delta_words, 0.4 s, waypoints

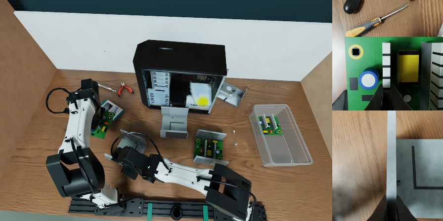R -179 777 172, -59 78 22, 38 3 92, 9. L -329 693 331, -34 94 7, 25 2 97, 6. Camera 870, 0 87 50, 100 0 0

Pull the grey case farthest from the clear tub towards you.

R right 2 down 3 near 1 tipaway 2 close 4 L right 0 cw 1 close 6
